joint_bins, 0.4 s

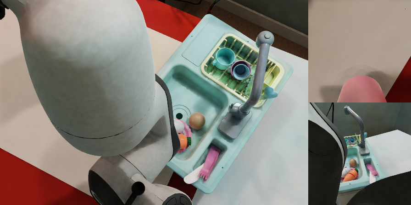R joints -33 18 -15 -148 -38 147 9, 229 -310 75, -42 -14 -90, 40 -91 -5, 40. Camera 300 -257 828, -14 25 -96, 87 49 0

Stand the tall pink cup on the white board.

127 133 134 136 136 132 125 124
